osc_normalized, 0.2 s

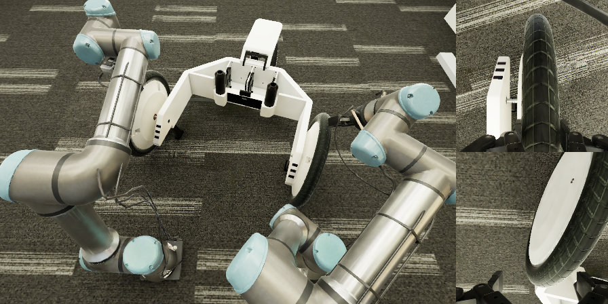R 377 -365 431, 46 3 -89, -3 100 2, 88. L 603 396 385, 0 -1 -100, 32 95 -1, 46. Camera -104 37 1076, 50 -1 -86, -1 -100 1

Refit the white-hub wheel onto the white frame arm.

[0.000, 0.000, 0.000, 0.000, 0.000, 0.000, -1.00, -0.007, -0.012, -0.002, 0.000, 0.000, 0.000, 0.88]
